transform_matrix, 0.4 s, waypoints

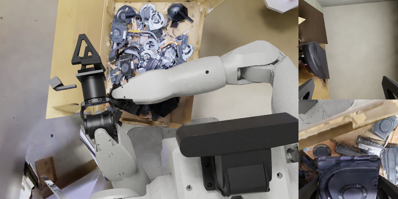R 278 178 89, -5 -10 -99, 55 83 -11, 74. L 410 251 456, 100 5 -3, 4 -8 100, 89. Camera 178 121 1222, 9 -1 -100, -15 -99 0
right matrix: -0.832 0.552 -0.050 0.278 0.555 0.826 -0.101 0.178 -0.014 -0.112 -0.994 0.089; gripper: 0.074
left matrix: -0.043 0.037 0.998 0.410 0.996 -0.076 0.046 0.251 0.077 0.996 -0.033 0.456; gripper: 0.089

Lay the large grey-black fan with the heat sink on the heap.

right matrix: -0.833 0.552 -0.049 0.277 0.554 0.827 -0.096 0.179 -0.012 -0.108 -0.994 0.094; gripper: 0.032
